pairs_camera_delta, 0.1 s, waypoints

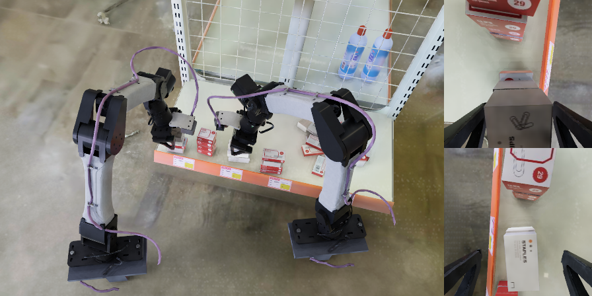R 45 -21 1172, -35 49 80, 17 -81 56, 82. L -154 -33 1216, 24 59 77, -16 81 -56, 66. Camera 1050, 0 -56 -83

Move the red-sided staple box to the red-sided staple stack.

R: position x=+0 y=-3 z=-2 rotation rx=+0.4 ry=-0.4 rz=+0.3 grip=+1 | L: position x=+0 y=-1 z=+0 rotation rx=+0.0 ry=-0.3 rz=-0.4 grip=-1
